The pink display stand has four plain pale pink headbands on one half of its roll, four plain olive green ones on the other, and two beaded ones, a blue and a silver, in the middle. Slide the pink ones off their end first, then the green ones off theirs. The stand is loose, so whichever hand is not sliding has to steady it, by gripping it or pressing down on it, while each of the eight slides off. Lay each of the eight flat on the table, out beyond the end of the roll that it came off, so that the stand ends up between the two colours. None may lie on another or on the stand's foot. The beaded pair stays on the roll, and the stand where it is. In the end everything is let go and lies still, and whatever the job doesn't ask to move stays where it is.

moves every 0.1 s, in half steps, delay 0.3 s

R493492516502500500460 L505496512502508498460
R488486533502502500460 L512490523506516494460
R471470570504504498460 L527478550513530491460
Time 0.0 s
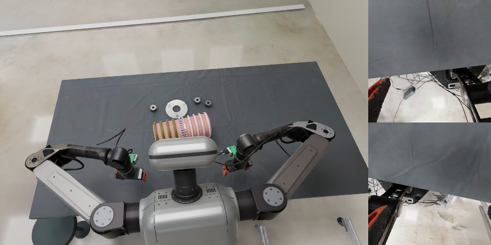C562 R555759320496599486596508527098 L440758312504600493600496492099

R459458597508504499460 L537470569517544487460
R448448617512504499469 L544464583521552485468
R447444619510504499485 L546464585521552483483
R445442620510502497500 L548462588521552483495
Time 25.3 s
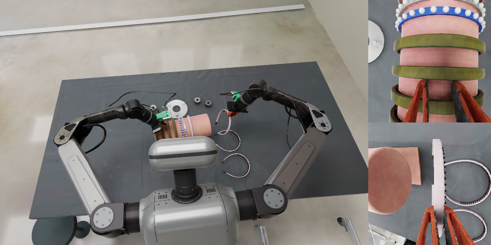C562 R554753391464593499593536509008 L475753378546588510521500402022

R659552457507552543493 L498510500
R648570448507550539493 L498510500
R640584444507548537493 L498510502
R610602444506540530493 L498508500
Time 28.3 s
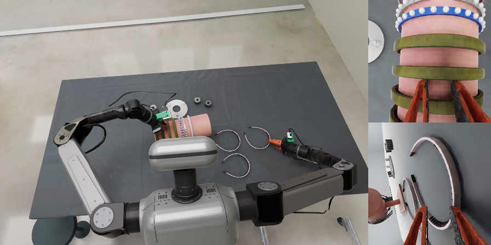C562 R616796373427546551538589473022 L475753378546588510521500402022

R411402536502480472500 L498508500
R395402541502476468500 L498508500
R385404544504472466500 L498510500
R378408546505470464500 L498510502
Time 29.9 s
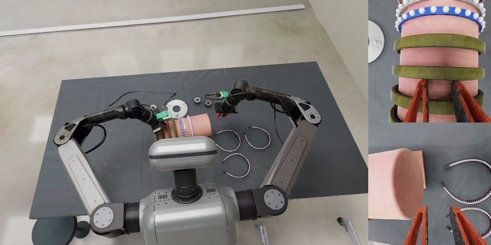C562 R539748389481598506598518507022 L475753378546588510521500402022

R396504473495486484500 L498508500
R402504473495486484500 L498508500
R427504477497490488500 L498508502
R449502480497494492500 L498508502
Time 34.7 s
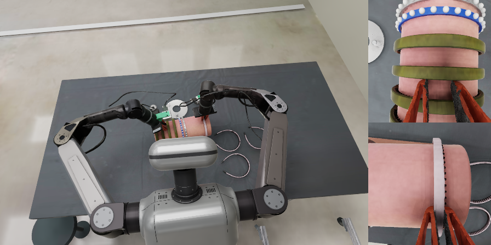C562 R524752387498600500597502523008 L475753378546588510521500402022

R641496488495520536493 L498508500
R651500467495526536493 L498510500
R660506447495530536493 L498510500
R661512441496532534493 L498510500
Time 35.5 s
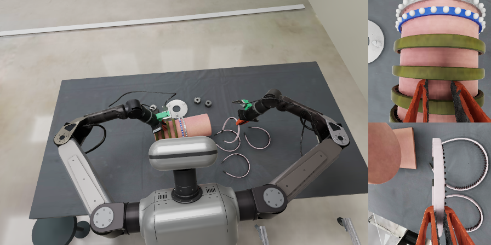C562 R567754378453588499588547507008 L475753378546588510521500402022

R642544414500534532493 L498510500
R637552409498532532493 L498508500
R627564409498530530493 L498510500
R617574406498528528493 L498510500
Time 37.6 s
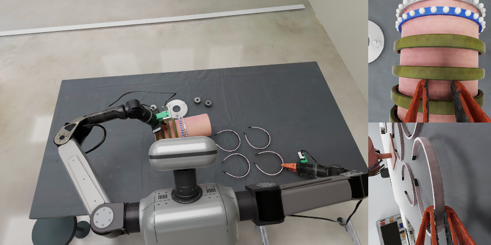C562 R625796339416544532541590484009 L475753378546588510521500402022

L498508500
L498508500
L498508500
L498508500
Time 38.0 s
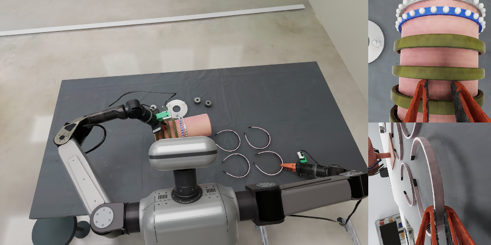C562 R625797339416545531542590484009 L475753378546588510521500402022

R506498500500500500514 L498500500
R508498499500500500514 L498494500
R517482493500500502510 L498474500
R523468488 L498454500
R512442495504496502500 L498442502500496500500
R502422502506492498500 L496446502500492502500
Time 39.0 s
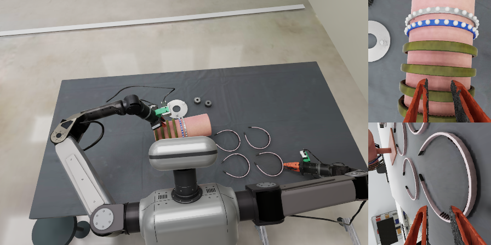C562 R626790338416547527546588489021 L474744378544589511527499404022

R382418580541454491500 L490492495489458509500
R378420580541452491500 L490492495489458509500
R374424575539450489500 L490490495487458511500
R370426575539450489500 L490490495487456511500
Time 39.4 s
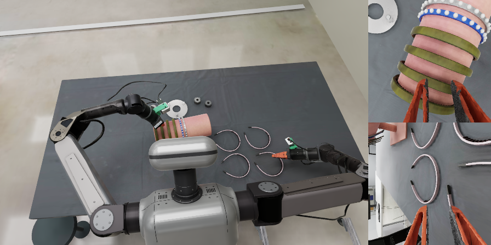C562 R610781346416553515555582515021 L472743378537592514553492415022

R369426573537450491500 L490490495487456509500
R369428569537448489500 L488490497487456509500
R367430567535446486500 L488490499487456511500
R367432565533446486500 L490490497487456511500
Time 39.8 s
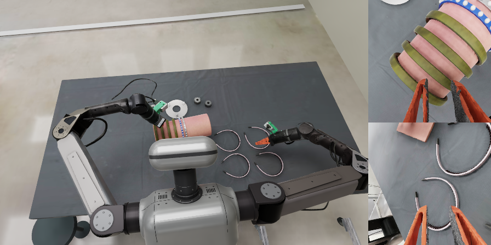C562 R589770360420560503553567552021 L469743376525596515578489438022

R367434563533446484500 L490492495487456509500
R367436561533446484500 L490492495485456509500
R368440555533446484500 L488490495485454509500
R370444551533448482500 L490490497487454509500
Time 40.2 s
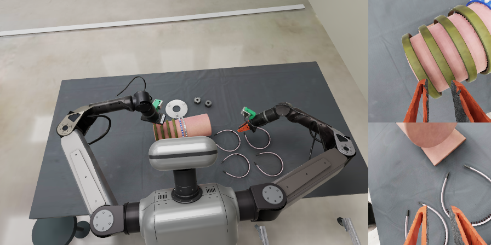C562 R563757376429571493534542584021 L466743376512599511596491474022

R372464525529452482500 L490496497489462509500
R375482503525456484500 L492500495489468507500
R387500482521460485500 L496512496492480503500
R396510471519464485500 L498524498496492502500
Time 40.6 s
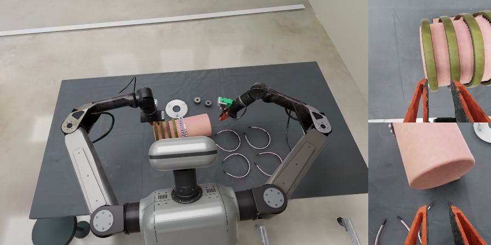C562 R540748388441580491508517598021 L464743376503600504600496508022

R426512471511474489500 L500520498
R450508474507480490500 L500510498
R481506485502490494500 L498502500
R499502488
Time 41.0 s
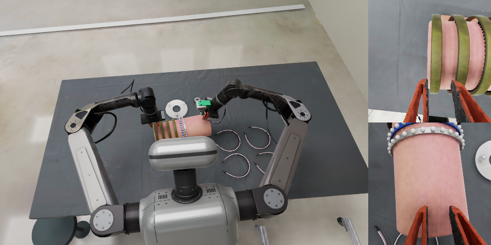C562 R519748388450586492486501599021 L463746375501600500598499520022

R507502490 L498494500
R511502493 L498494500
R511502493 L498494500
R511502493 L498494500
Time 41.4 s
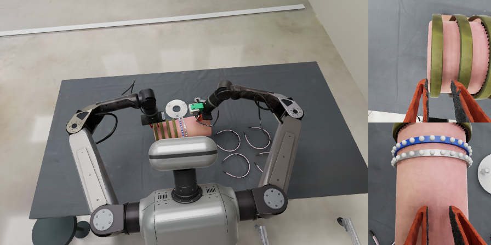C562 R513749386452587492480498598021 L463748375501600500598499520022

R508502495 L498496500
R506500498
R504500500
hold
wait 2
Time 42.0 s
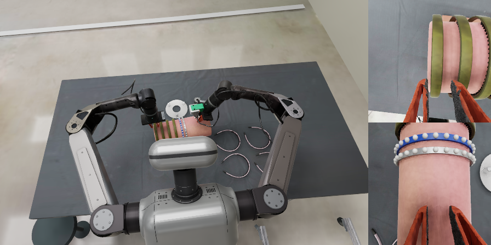C562 R514749385453588491479499598021 L463748375500600500598500520022

R502500498 L496504500
R502502496 L492510497
R500512496 L494520498
R500524498 L496528500
R500524500 L498526500
R498522498 L500518500
R498512500 L500510502
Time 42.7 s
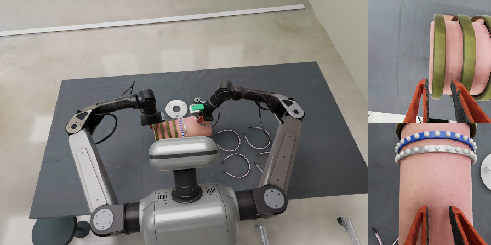C562 R514749385454588491479499598021 L462749375500600500598500520022

R498506500 L500506500
R498504500
R496504500
R498502500
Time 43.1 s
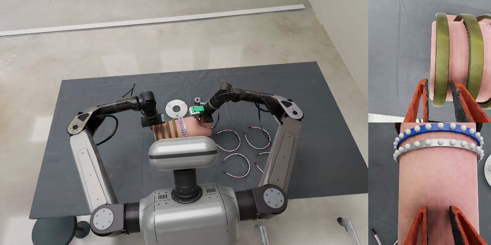C562 R515752384454588491479500598021 L462752375500600500598500520022

R498502500
hold
hold
R498502498 L500502502
R498504498 L500504500
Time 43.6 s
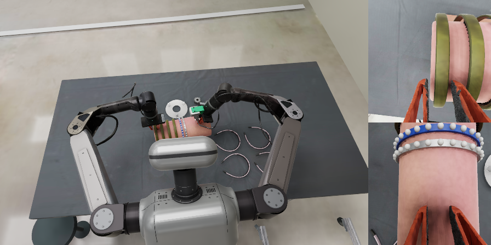C562 R514752384454588491479499598021 L462752375500600500598500520022

R500506500 L500506500
R500506500
R500506498
R500508498 L500504500
R502510498
R502508498
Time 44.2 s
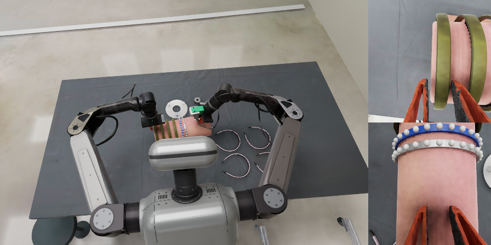C562 R514753385453588491479499598021 L462753375500600500598500520022

R502508496 L500504500
R502510496 L500504500
R502510496 L500504500
R502510496 L500504500
R502510496 L500504500
R502510496 L500504500
R502510496 L500504500
R502510496 L500504500500500500478
R502510496 L500504500500500500478
R502510496 L496504500498500502488
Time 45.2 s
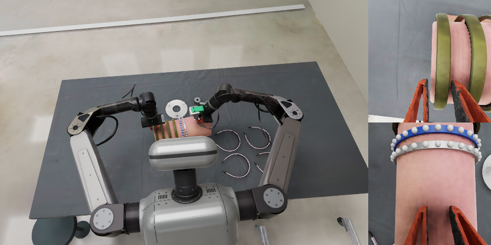C562 R514753385453588492479498598021 L462753375500600500598500520022

R502510496 L498504500500500502488
R502510496 L498504498500500502488
R502510496 L496504498
R502510496 L496502500
R502512496 L482498497
R502512496 L470494494
R504512496 L441492488500498494490
R504512496 L421492484501498484490
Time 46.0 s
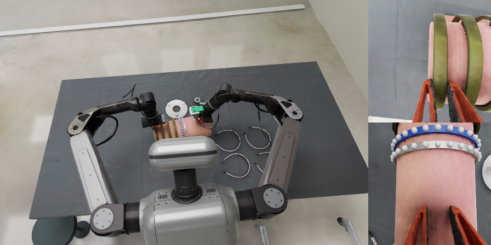C562 R514753385453588492479498598021 L463753375501600501598499520013

R502512496 L405508485504498468490
R502512496 L403526485507498456490
R504512496 L403560483508496448490
R504512496 L407580485508496442490
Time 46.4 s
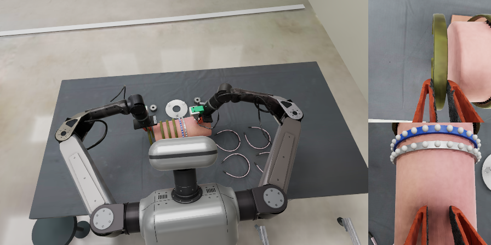C562 R514753385452588492479498598021 L453753373510600502598490517013

R504512496 L411582484506496440490
R504512496 L412572492506492440490
R504512496 L420562496506490440490
R502512496 L426560497506490438490
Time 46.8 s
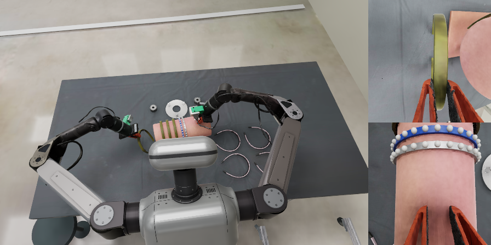C562 R514753385452588492479498598021 L438767369548588507587452510013

R502512496 L440564498504492450490
R504512496 L450570502501494460490
R504512496 L473566506502498478490
R504512496 L486566505499498492490
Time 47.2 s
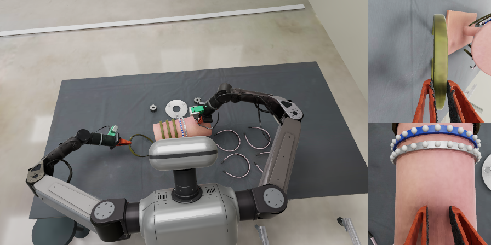C562 R514753385452588492479498598021 L423780367581558513557418507013

R504514496 L496544506
R504514496 L500532504
R504514496 L504514504
R504514496 L506504504
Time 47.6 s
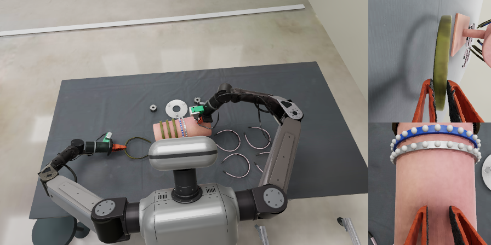C562 R514753385452588492479498598021 L416792366588545515544411508013

R504514496 L506498506
R504514496 L506498506
R504514496 L506498506
R504514496 L506498506
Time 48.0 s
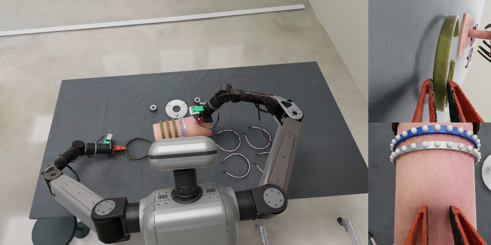C562 R514753385452588492479498598021 L416796366588545515545411508013

R504514496 L504496504
R504514496 L502496504
R504514496 L500496504
R504514496 L500496502
R504514496
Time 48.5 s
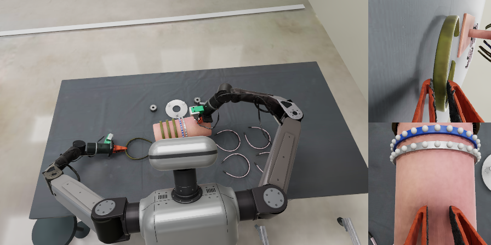C562 R514753385452588492479498598021 L416796366588545514545411508013

R504514496 L496496500500500500514
R504514496 L494496500500500500509
R504514496 L482488497500500500506
R504514496 L470478498
R504514496 L478450498500500504500
R504514496 L484430499499498510500
R506514496 L520412503498498524500
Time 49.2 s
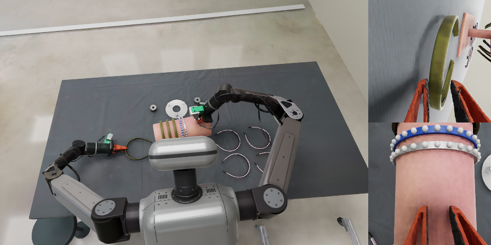C562 R514753385452588492479498598021 L416795366588545514544411508022

R504514496 L546408505495498538500
R504514496 L572398509497502548500
R504514496 L584402510494502556500
R504514496 L597400511496504556500
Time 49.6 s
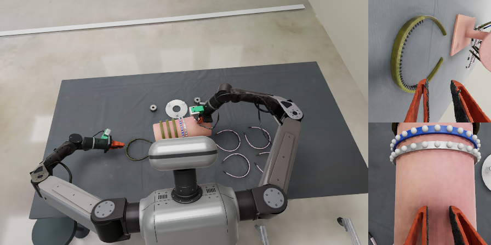C562 R514753385452588492479498598021 L417782367581557513556418512022

R504514496 L604404509494506558500
R504514496 L607408512494508556500
R504514496 L611412514492510556500
R504514496 L613436516493508548500
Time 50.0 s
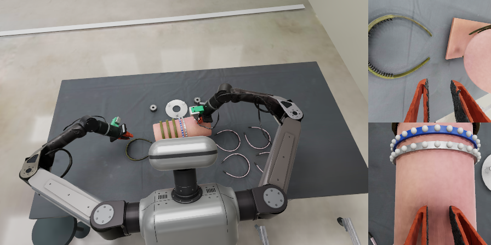C562 R514753385452588492479498598021 L432763370551585510583448521022

R504514496 L619458516495508540500
R504514496 L609486516494506532500
R504514496 L603500515496506524500
R506514496 L575506511497504516500
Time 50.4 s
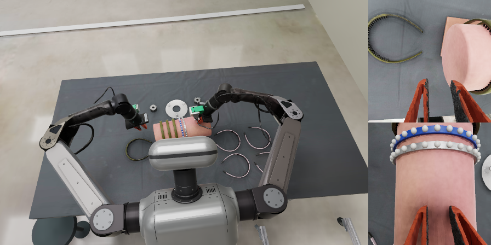C562 R514753385452588492479498598021 L451748373517599503596483522022

R504516496 L554504506497502510500
R504516496 L524502502
R504514496 L506502498
R504516496
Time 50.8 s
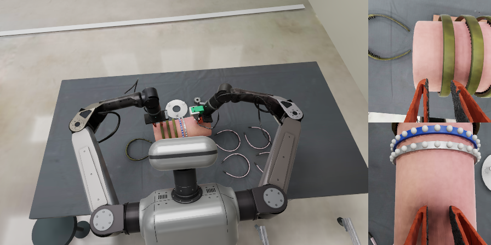C562 R514753385452588492479498598021 L468747376502600500598498519022

R506516496 L496502500
R506516496 L496502500
R504516496
R504514496
R504514496
R504516496 L498506500
R506516496 L496512500
R504516496 L498520500
R504514496 L498524500
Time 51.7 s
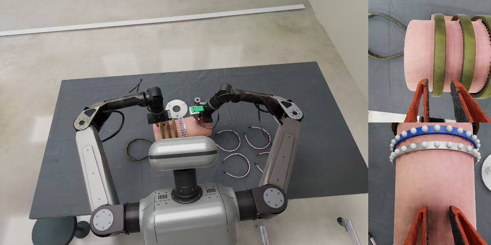C562 R514753385452587492479498598021 L470747376500600500598500520022

R506516496 L500520500
R504516496 L500514500
R504516496 L500506500
R506516496
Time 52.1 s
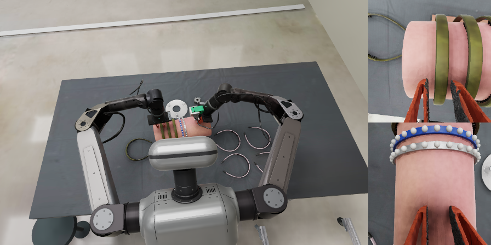C562 R514753385452587492479498598021 L470751376500600500598500520022

R506516496
R504516496
R504516496
R504514496
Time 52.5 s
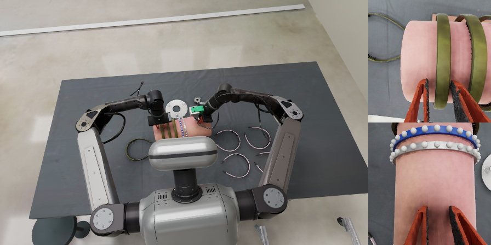C562 R514753385452587492479498598021 L470753376500600500598500520022

R506516496
R506516496
R506514496 L500502500500500500478
R504514496 L500502500500500500478
R504516496 L498502500500500500488
R504516496 L498502500500500500488
R504516496 L488500497500500500488
R506516496 L480498497
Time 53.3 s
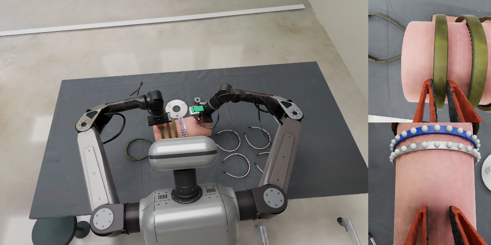C562 R514753385452587492479498598021 L470753376500600500598500520012

R506516496 L455496491
R504516496 L435496487
R504516496 L415498484501500492490
R506514496 L409500482503500484490
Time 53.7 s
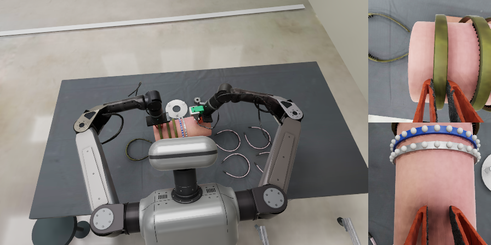C562 R514753385452587492479498598021 L467753376500600500598500520012

R506514496 L406504465506498468490
R504516496 L411506450507500456490
R504516496 L416518418506500448490
R506514496 L423526398508500444490
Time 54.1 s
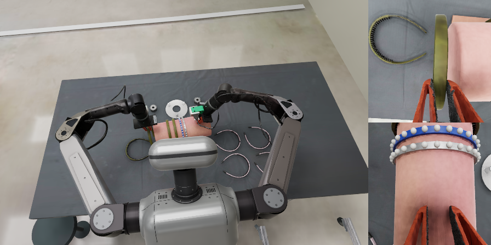C562 R514753385452587492479498598021 L453752373509600502598491518012

R506516496 L430542385506502442490
R504516496 L434550387506502440490
R504516494 L445566394502500444490
R504516496 L451578402500498448490
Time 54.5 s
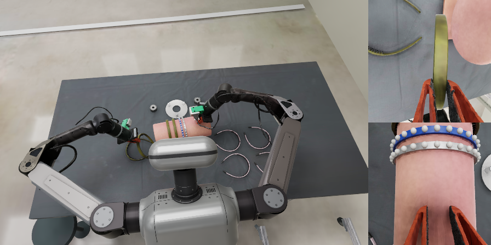C562 R514753385452587492479498598021 L440757356546588506588453510012

R504514496 L461588427499496458490
R506516496 L468594446496496466490
R506516496 L476590470498498472490
R504516496 L481586485498498478490
